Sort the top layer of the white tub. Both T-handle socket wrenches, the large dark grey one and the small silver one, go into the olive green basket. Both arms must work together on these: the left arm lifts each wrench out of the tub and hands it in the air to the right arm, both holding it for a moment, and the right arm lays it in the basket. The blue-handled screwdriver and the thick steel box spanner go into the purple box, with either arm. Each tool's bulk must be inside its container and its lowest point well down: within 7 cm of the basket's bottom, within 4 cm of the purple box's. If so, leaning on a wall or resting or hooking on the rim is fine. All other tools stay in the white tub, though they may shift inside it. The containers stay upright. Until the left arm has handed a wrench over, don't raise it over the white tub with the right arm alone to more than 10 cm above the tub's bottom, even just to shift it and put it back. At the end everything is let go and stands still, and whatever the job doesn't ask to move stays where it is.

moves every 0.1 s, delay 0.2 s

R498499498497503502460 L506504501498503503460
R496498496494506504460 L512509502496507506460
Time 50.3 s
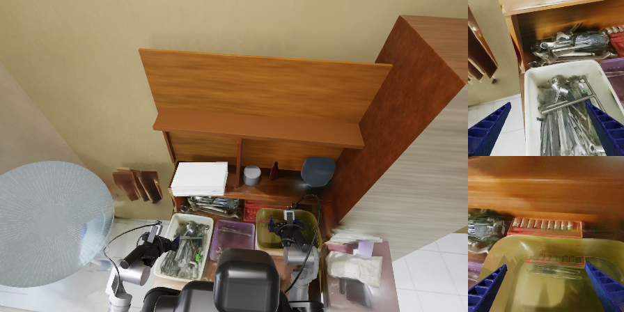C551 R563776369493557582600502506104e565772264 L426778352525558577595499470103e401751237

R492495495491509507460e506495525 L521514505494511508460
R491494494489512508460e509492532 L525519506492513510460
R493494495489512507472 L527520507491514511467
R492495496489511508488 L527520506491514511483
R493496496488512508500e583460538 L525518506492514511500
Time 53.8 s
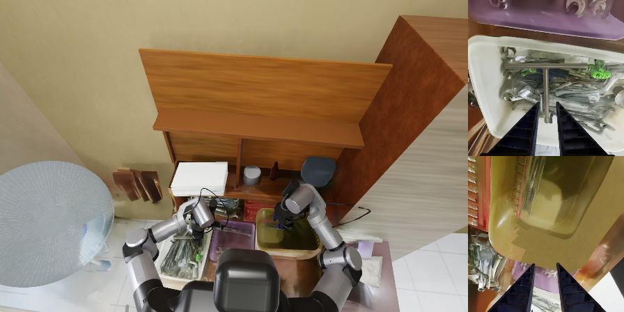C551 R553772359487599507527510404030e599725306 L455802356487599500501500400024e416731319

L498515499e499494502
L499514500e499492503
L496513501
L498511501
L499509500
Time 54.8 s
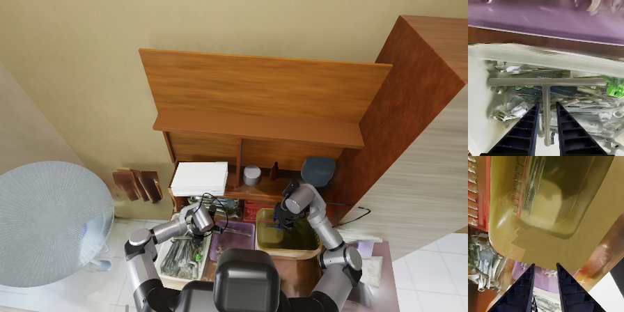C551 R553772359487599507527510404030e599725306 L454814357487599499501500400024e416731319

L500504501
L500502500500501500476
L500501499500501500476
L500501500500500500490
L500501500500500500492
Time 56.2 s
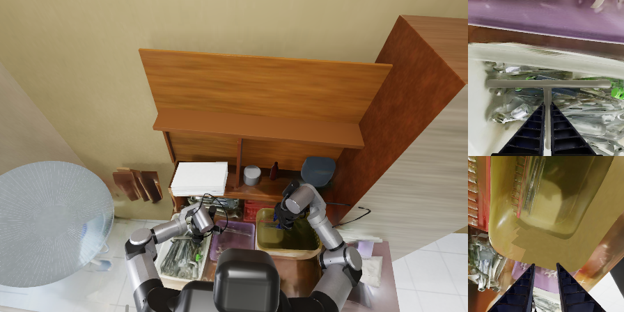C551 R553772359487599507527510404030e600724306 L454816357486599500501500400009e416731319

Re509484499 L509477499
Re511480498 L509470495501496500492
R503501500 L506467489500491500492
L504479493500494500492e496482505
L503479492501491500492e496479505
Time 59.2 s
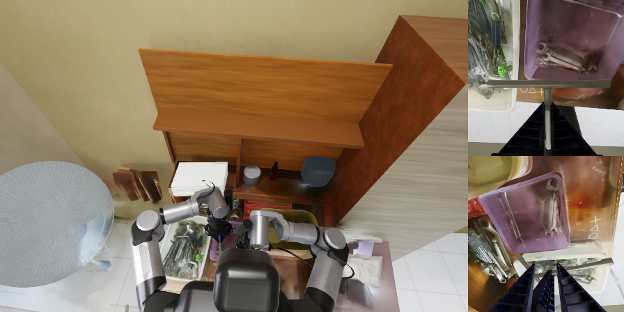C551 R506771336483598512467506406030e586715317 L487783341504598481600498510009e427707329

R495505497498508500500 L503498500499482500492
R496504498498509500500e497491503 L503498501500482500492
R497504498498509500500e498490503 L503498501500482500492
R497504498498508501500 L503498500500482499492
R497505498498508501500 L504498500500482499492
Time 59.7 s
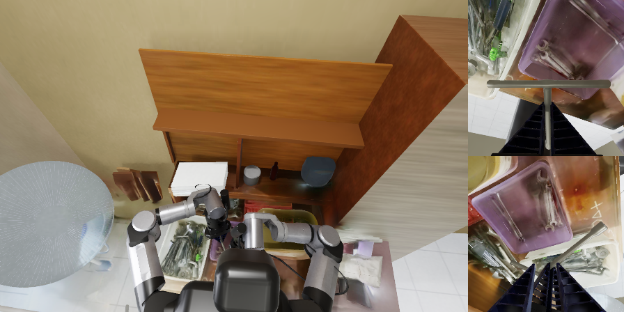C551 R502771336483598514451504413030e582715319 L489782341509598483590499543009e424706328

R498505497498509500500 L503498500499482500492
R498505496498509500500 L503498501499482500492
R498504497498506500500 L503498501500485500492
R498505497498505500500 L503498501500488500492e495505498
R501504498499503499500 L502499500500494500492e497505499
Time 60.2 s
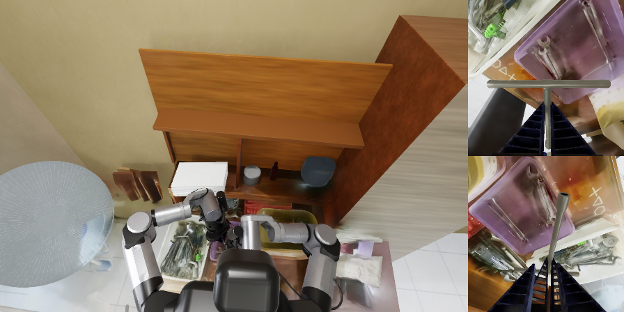C551 R499771336482597515438501422030e579715320 L491782341515598485570500571009e420706327

R503504498e502491501
R503504498e503491500
R504504498
R504504498
R503504498
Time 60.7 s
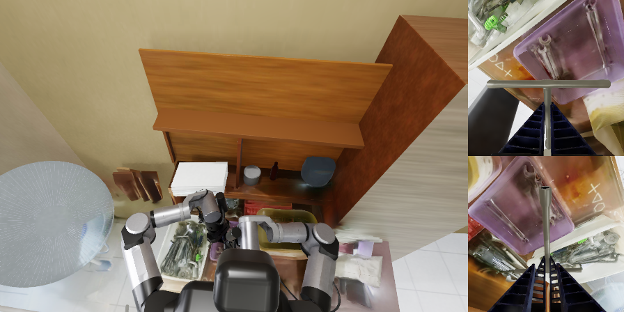C551 R498772336483597516435501424030e578714321 L491782341516598486565500576009e419707326

R502502498
R501501499
hold
hold
hold
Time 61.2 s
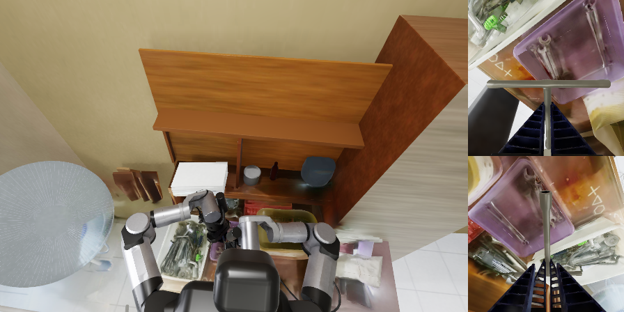C551 R499772335483597515435501424030e579714321 L491782341516598487565500576009e419707326

hold
R500503499
R498507499
R497512500
R497514500
R498514500
R498511500
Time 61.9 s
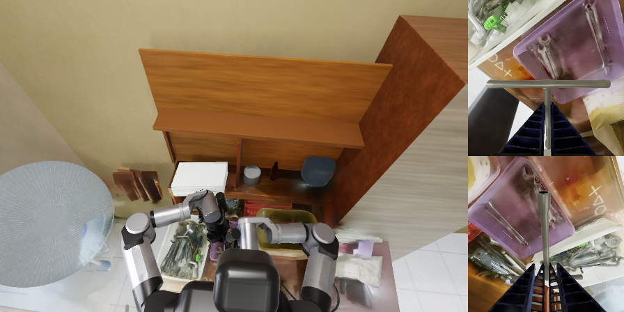C551 R498775335483597515435501424030e578714321 L492782341516598487565500576009e419707326

R498509500
R498507500
R499507500
R499507500
R498507500
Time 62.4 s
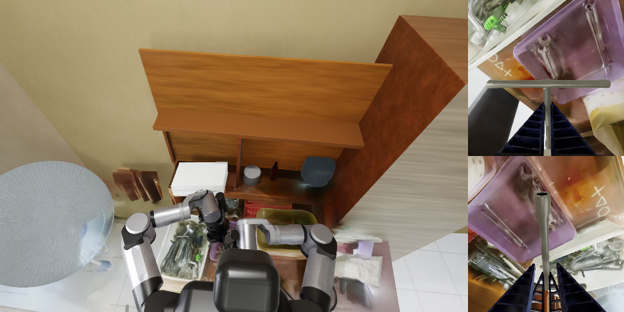C551 R497780336483597515435501424030e578717320 L491782341516598487565500576009e419707326

R498506500e499510498
R499504499500500500470e500509498
R500501499499500500470
R500500499500500500484
R500500499500500501491
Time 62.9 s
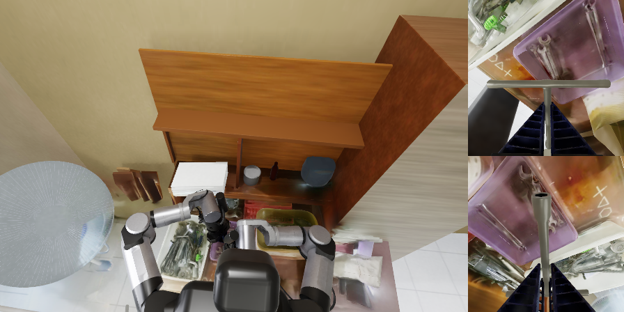C551 R497782336483597515435501424016e577720320 L491782341516598487565500576009e419707326

R500500499500500500491
R500500499500500500491
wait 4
L499500501500500500520
L499499501500500500520
L500499500500500500515
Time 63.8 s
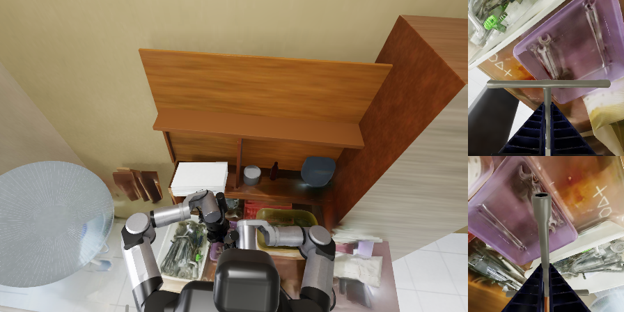C551 R497782336483597515435501424009e577720320 L492782341516598487565500576011e419707326

hold
L500494499
L500488499
L495482500
L490480499
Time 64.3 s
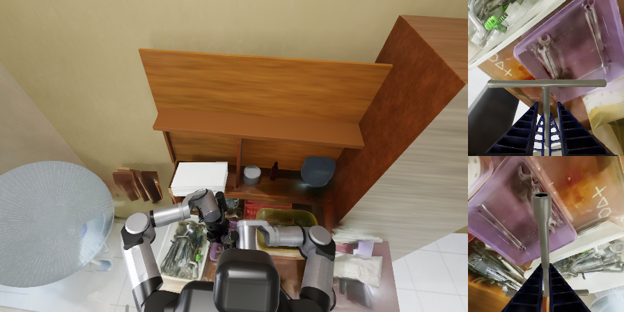C551 R497782336483597515435500424009e578720320 L491780342516598487565500576028e419706326

R507499504499498500491 L482493500501505500500
R513497507499496499491 L476506499501510500500
R523494512500494499491 L472513498501514500500
R528492513500492499491 L472513498501518500500
R531492514500493498491 L471513498501519500500
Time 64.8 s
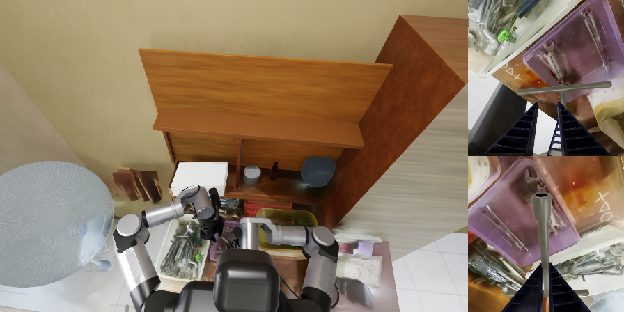C551 R501782337483598513439500421009e581719318 L483776342515598487572498569028e414704324

R530492514499493498491 L471513499502518500500
R531493515499492499491e521499489 L471513499502517500500e487509491
R532494516500492499491e520501488 L472513498501518500500e488510491
R532497514499493498491 L473512498501518499500
R532498515499493498491 L473512499501518499500
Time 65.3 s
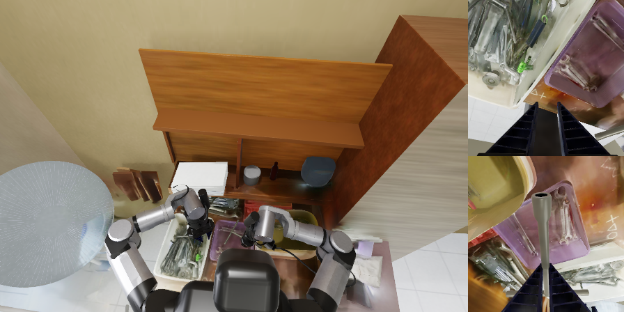C551 R515778343484598510451501413009e592716314 L470782343511598487590495543028e407706320

R533499515499493498491 L473513499501518500500
R533499515500493498491 L472513499502518500500
R532499515500493499491 L472513500502518500500
R531499514499492499491 L473514500501518500500
R532499515499493498491 L475516503501518499500
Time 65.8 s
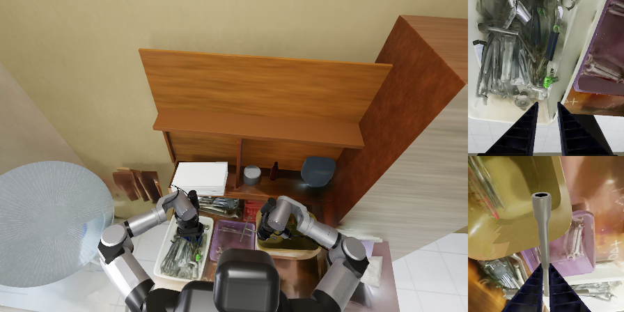C551 R534778350487599506467502406009e601713308 L454789344508599487600493505028e401708315

R533499515499493498491 L476517506501518499500
R533499514499492498491 L481517509502518500494
R533500514499493498491 L485518511502517500494
R531504514499492498491 L491516511501518499500e505514503
R531507513499491498491 L493515510501518500500e505514503
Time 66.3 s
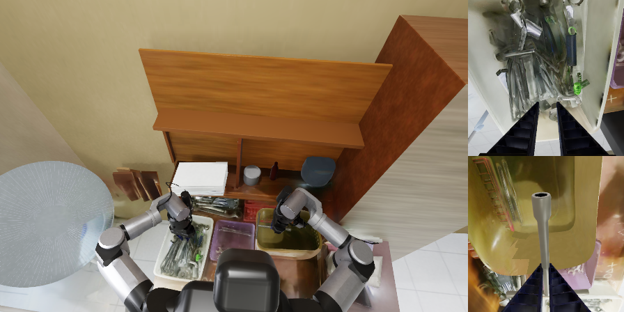C551 R551778357489599503482501402009e604711305 L443797348504599488595492470024e399710313

R526517510499494499491 L497512509501518499500
R520525508499497499491 L497510509502518499500
R511532504 L498509508502518500500
R505533502 L499509505501518500500
R502535499 L500507505502519499500
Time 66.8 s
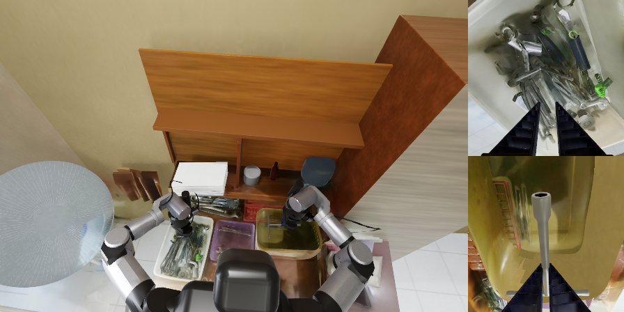C551 R564786363492600501494501400009e604714305 L439803354502600491579493439022e401715314

R500535499 L499506505502519499500
R499535499e494523498 L499506503501518499500
R500535499e493524498 L500505503501518499500
R499535498 L500505502502519500500
R499534499 L500504502502519500500
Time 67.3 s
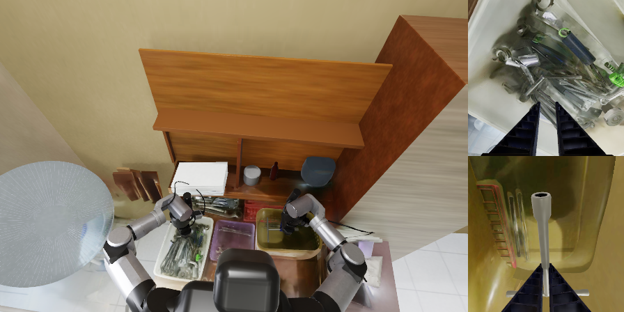C551 R565804363492600501494500400009e602722304 L439806357500600494553495415022e402716315

R499529499 L500504501501519499500
R500524499 L499504501502518499500e497506496
R500518500 L499504501502518500500e496506495
R500516499 L500504500501519499500
R499509500500500500515 L501503502501516499500
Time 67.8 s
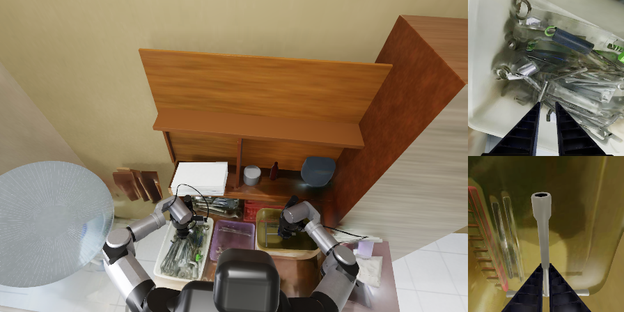C551 R565818363492600501494500400009e598730304 L438808359500600498520498402022e401717314

R500504499500500500515 L499503502501512500500
R500501500500499500512 L500502500501506500500
L500502498
R499493500 L500501498
R499486500
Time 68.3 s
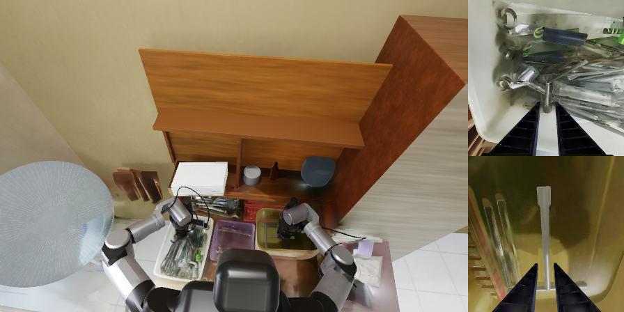C551 R565822363492600501494500400023e597731304 L438808360501600501499501400022e401717313

R497473501
R495466501
R494468502
R490470501501500501506
R485468501500500500506e499494503
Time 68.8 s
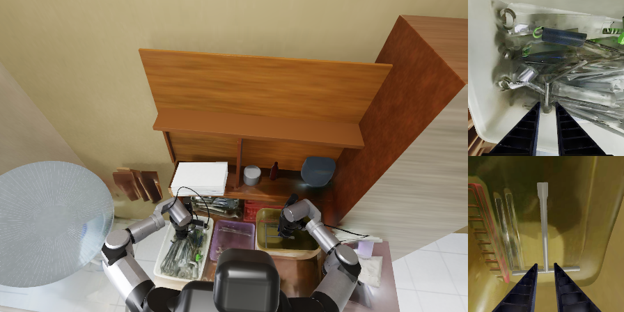C551 R564811362492600500494500400023e599727304 L438809360501600501499501400022e401717313

R483467502e496494506
R480467502
R481467501
R481468501
R488481501
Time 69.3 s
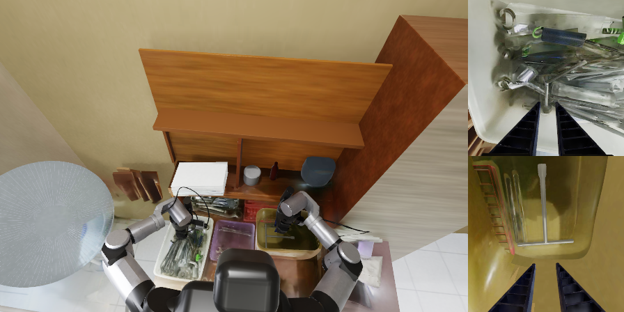C551 R557796363492600500493499400029e599723307 L438809360501600500499500400022e401717313

R490484500
R490483499
R488481501
R491485500
R492488500
